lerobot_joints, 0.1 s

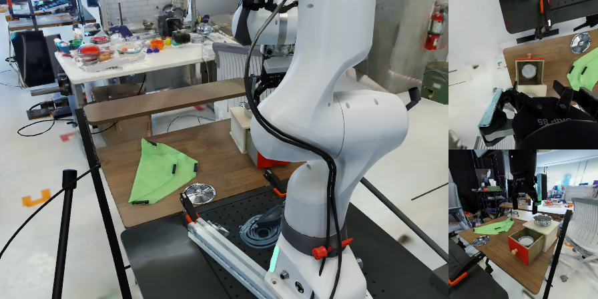R joints -15 14 -7 -127 2 141 -16, 511 -206 203, 0 0 -100, 15 99 0, 90. Camera -445 389 743, 77 -35 -53, -41 -91 0
{"j1.pos": -15.4, "j2.pos": 13.8, "j3.pos": -6.8, "j4.pos": -126.8, "j5.pos": 1.9, "j6.pos": 140.7, "j7.pos": -15.8, "grip.pos": 99}

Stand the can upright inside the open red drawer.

{"done": true}
